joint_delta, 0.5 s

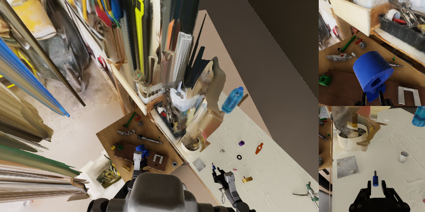R joints -64 18 31 -117 21 -2 34, 240 -336 20, 81 29 -51, 34 -94 0, 25. L joints 37 20 31 -130 -20 30 40, 296 128 16, 77 -1 -64, -2 -100 0, 32. Camera 37 12 1202, 47 2 -88, 5 -100 1

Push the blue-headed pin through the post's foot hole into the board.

R515503488504493507493501 L500500500500500500500501
